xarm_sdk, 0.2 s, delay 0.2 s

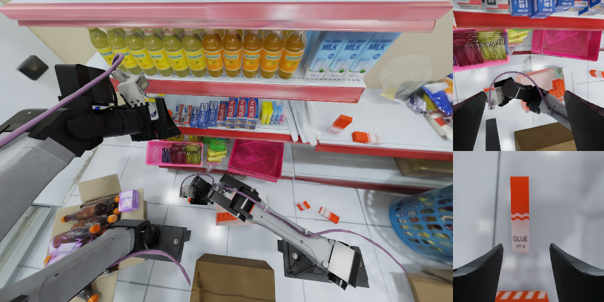R 195 214 80, -6 63 -77, 99 11 0, 52. L 300 234 604, 65 -26 -71, -5 -95 30, 87. Camera 58 4 976, 45 8 -89, 10 -99 -4
right.set_servo_cartesian([195.4, 213.6, 80.0, 179.8, -39.4, 96.2])
right.set_gripper_position(510)
left.set_servo_cartesian([300.1, 233.5, 603.7, 157.3, -39.4, 11.8])
left.set_gripper_position(850)

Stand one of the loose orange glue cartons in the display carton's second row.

right.set_servo_cartesian([188.1, 227.6, 50.1, 180.3, -38.4, 95.5])
right.set_gripper_position(513)
left.set_servo_cartesian([300.2, 233.7, 603.9, 157.4, -39.5, 11.7])
